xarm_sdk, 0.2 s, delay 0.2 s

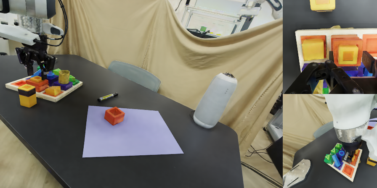R 395 279 74, 0 0 -100, -44 90 0, 54. Camera 147 -323 347, 81 42 -41, 54 -80 25
arm.set_servo_cartesian([394.9, 279.3, 74.3, -179.8, 0.2, -153.9])
arm.set_gripper_position(520)

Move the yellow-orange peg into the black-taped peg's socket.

arm.set_servo_cartesian([395.7, 281.4, 65.1, -180.2, 0.3, -154.0])
